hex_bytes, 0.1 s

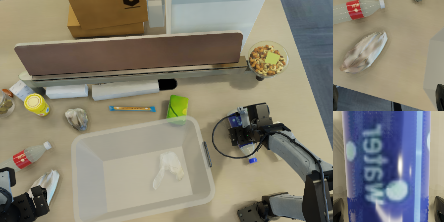R 300 923 299, -7 95 32, 97 -1 25, 90. L -362 649 34, -17 89 43, 94 1 35, 98. Camera 951, 0 92 39, 100 0 0

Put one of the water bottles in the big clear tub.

8097F38038098157FE7D5800800800800800800000
